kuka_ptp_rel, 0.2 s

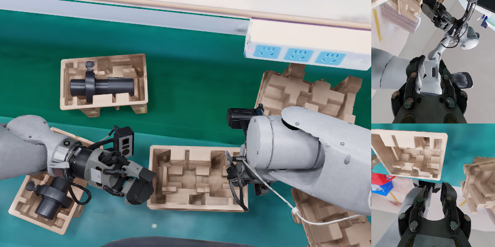R joints 21 -53 -19 -110 37 57 59, 337 -101 246, -7 9 -99, 15 -98 -10, 33. L joints 161 47 -117 -96 -120 -29 -75, 297 86 317, -20 -98 7, 57 -5 82, 32. Camera 186 2 1042, 31 4 -95, 12 -99 0

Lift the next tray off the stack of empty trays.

R: PTP_REL {A1 0.52, A2 -2.09, A3 -4.48, A4 1.26, A5 4.16, A6 0.02, A7 -6.70}
R: GRIP(31.9)
L: GRIP(31.7)
